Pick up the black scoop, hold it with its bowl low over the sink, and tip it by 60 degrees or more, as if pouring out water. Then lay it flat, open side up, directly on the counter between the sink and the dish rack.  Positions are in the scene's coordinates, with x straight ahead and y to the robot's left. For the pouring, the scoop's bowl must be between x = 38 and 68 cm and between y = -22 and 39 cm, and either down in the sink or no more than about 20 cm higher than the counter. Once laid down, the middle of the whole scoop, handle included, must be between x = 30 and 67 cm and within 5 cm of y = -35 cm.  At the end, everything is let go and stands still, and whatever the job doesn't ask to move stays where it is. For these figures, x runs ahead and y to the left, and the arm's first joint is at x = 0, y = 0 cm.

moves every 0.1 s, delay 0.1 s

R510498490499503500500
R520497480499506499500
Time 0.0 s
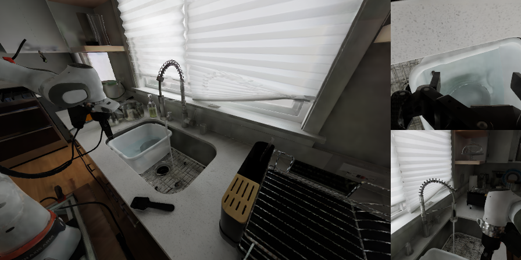C531 R379592390484598514435478573083e356485274

R530495470498508499500
R536492462497510498500
R533490461497509498500
R533490460497510498500
R532490459497510498500
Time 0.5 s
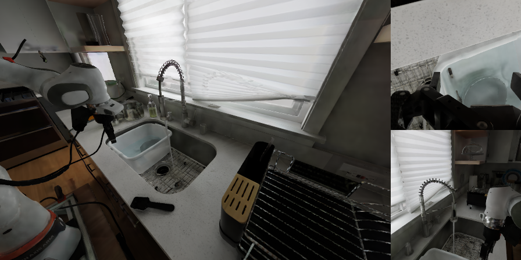C531 R389591382485598513442480579083e353487270

R534491458497511498500
R535492458497511498500
R535492458497512498500
R534493458497512498500
R534493458497511498500
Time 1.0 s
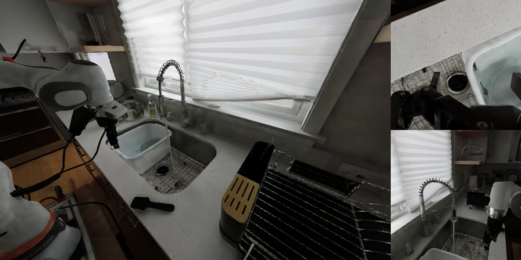C531 R402589369488599512452484586083e347490265

R533493458497511498500
R533494458497511498500
R533495458497511498500
R533495458497511498500
R533496458497511499500
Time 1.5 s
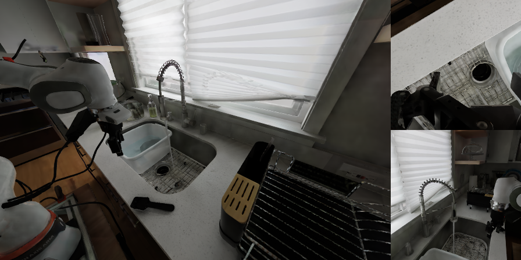C531 R416588356492599510464487592083e342492264

R533497458497510499500
R533498459496510499500
R533498459496510499500
R533499460496509499500
R534500460496509499500
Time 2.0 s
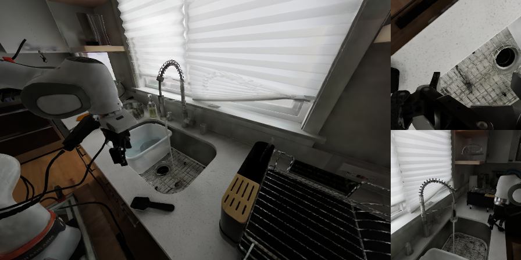C531 R429588342496600508477491597083e339493266

R535500461497509500500
R537502462497509500500
R540502463497509500500
R542503464497509499500
R544505465496509499500
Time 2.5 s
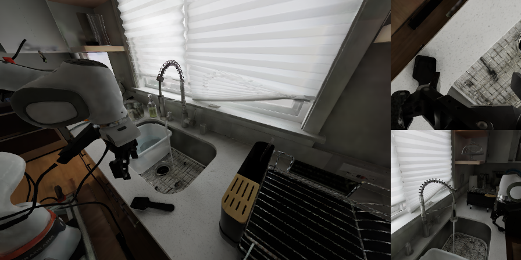C531 R439589328497600506490494599083e339491270

R543506466496508499500
R541506469497507499500
R535505475497506499500
R531504478498505499500
R527504481498504499500
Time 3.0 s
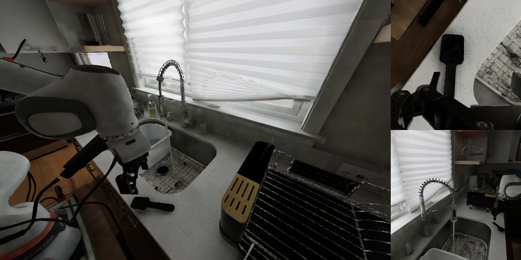C531 R451591317498600503501497600083e345488276

R524503483498503499500
R522502485498502499500
R519501487498502499500
R518501488
R517501489498501498500
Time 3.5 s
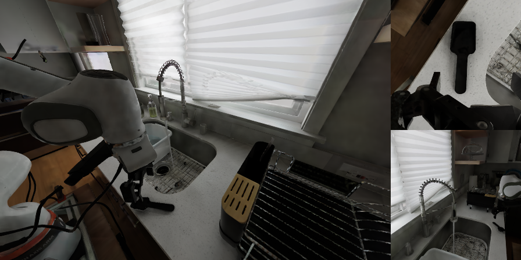C531 R456593313498600501506499600083e349486278

R517501489499501498500
R517501489499502498500
R515500490
R513499492
R511498494
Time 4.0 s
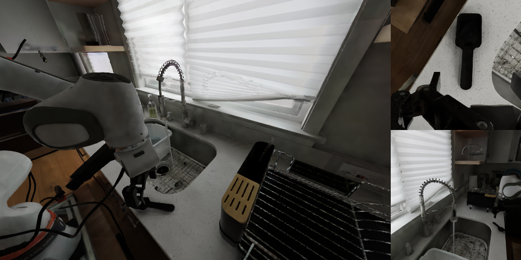C531 R458594310499600501508499600083e351486279

R510498495
R509498495
R508499496
R505499498
R503500499
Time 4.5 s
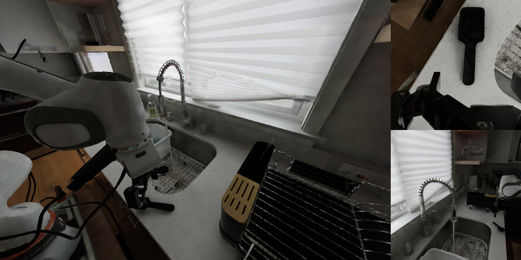C531 R460594309500600500509500600083e352485280

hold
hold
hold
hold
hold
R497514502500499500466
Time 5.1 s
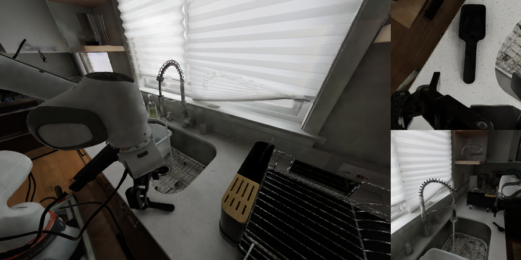C531 R461594309500600500508500600083e353485280

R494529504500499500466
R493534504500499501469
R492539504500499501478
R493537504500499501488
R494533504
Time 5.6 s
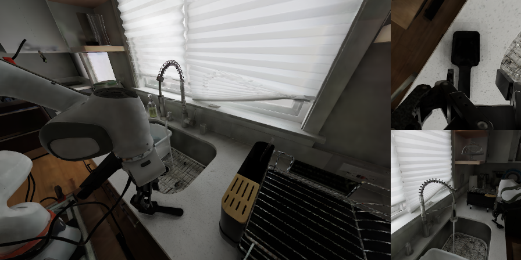C531 R461602309500600500507500600050e357484282

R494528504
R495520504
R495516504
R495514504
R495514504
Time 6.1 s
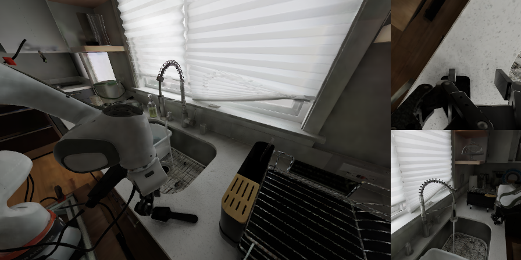C531 R461610309500600499507501600049e362483284

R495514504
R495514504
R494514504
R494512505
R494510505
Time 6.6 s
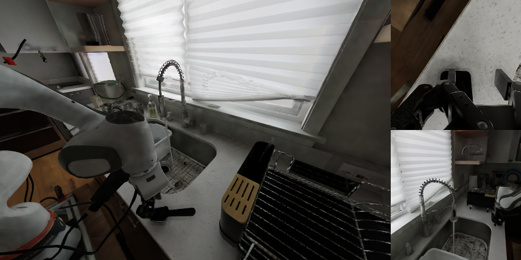C531 R461614309500600499507501600049e365483285

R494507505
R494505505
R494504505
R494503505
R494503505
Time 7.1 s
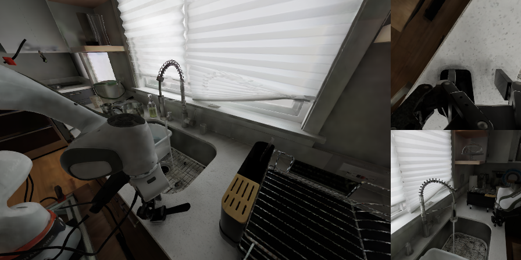C531 R460615309500600499506501600049e366483285

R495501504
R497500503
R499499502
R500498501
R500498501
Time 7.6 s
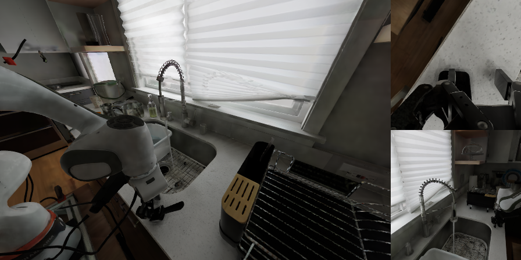C531 R459616310499600500506500600049e366483285

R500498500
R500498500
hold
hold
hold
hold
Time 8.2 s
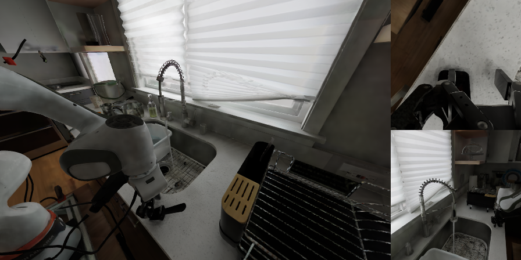C531 R459616310500600500507500600049e366483285

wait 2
R499498500
R499495500
R499491500
R499487500
R498482499
R497477499
R501470497
